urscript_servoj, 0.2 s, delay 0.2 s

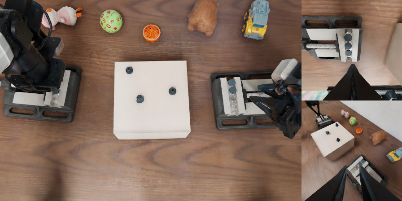R joints -17 77 57 -45 -47 -57, 313 -215 204, 49 61 -62, 78 -63 0, 27. L joints -2 110 88 -71 0 3, 348 246 117, -5 0 -100, -6 -100 0, 0. Camera 151 -2 712, 27 1 -96, 3 -100 -1
servoj([-0.2912, 1.3435, 0.9965, -0.7857, -0.8184, -0.9914]) # right
rq_move(179) # right
servoj([-0.0288, 1.9196, 1.5423, -1.2414, 0.0071, 0.0538]) # left
rq_move(255) # left

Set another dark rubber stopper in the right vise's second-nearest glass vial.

servoj([-0.2449, 1.9998, 1.8174, -1.4542, 0.1405, -0.3813]) # left
rq_move(194) # left
